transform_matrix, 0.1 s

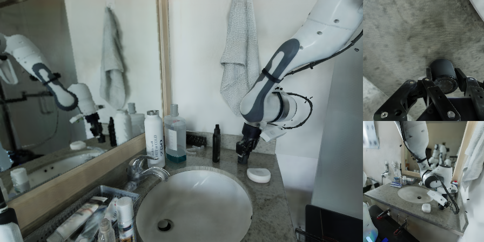R 438 -297 26, 21 -6 -98, 33 94 1, 43. Camera 262 457 382, 54 -81 -24, -84 -55 -3
matrix: -0.920 0.330 0.211 0.438 0.323 0.944 -0.064 -0.297 -0.220 0.009 -0.975 0.026; gripper: 0.043

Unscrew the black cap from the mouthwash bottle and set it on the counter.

matrix: -0.920 0.314 0.233 0.440 0.305 0.949 -0.077 -0.296 -0.245 0.000 -0.969 0.022; gripper: 0.003
